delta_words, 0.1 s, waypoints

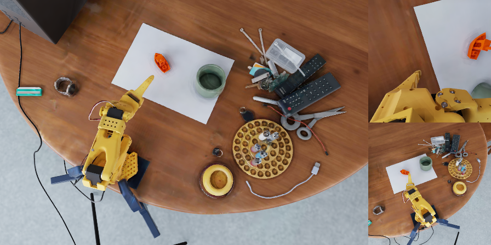R -130 832 246, 13 89 44, 62 -42 66, 107. Camera 880, 0 98 22, 100 0 0

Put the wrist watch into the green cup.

R left 23 up 7 away 21 tipnear 1 cw 5 tipleft 6 close 42
